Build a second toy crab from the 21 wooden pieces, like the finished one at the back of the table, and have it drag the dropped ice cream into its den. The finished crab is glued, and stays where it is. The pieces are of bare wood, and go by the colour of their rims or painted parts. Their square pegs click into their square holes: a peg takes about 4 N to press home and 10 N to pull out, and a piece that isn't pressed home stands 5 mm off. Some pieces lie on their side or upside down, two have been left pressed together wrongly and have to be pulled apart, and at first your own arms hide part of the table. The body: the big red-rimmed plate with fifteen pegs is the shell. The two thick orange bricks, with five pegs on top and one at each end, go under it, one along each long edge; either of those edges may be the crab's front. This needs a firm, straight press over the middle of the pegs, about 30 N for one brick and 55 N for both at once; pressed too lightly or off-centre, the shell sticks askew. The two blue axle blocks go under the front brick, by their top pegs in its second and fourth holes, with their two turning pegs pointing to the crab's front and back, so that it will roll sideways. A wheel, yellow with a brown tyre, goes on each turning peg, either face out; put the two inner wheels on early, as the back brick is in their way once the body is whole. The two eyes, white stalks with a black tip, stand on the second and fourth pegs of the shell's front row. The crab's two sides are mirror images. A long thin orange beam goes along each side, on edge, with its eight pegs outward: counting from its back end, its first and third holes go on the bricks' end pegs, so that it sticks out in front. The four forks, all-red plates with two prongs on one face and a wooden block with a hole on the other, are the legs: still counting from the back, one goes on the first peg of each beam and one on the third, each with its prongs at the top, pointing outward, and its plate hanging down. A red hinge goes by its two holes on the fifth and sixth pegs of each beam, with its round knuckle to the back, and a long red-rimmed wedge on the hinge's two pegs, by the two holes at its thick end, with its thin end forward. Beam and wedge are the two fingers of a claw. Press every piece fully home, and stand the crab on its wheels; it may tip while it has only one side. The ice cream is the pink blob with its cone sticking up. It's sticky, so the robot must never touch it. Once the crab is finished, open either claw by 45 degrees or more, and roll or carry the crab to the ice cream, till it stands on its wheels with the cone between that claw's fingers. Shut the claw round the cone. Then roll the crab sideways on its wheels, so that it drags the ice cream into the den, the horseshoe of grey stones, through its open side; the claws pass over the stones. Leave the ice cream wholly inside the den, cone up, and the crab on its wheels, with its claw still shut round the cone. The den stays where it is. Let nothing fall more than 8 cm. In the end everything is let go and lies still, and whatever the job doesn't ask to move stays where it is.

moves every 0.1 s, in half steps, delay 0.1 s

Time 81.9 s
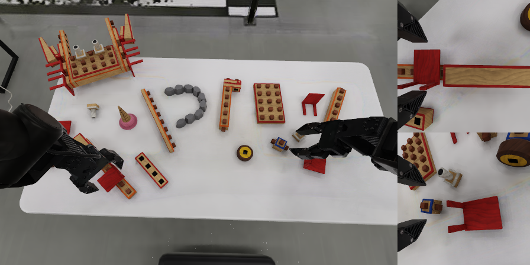C567 R574669315465589528457511411057e634559245 L433675289503600498569500573080e431530261

R492516501495506511500
R494516499495506509500
R494516499495506507500
R492514501495504507500
